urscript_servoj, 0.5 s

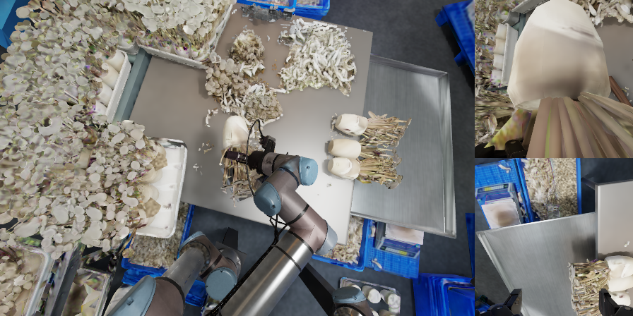R joints 45 -128 110 -94 -70 -41, 370 -358 428, 49 -1 -87, 0 100 -1, 87. L joints 66 -94 106 -77 -48 -223, 453 446 283, -3 74 -68, 17 -66 -73, 68. Camera 334 371 1026, 16 8 -98, 38 -92 -1
servoj([0.7880, -2.2287, 1.9117, -1.6326, -1.2259, -0.7111]) # right
rq_move(1) # right
servoj([1.1564, -1.6465, 1.8574, -1.3505, -0.8407, -3.8904]) # left
rq_move(57) # left

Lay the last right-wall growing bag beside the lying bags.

servoj([0.9562, -1.4111, 1.6783, -1.5241, -0.9516, -4.5898]) # left
rq_move(174) # left
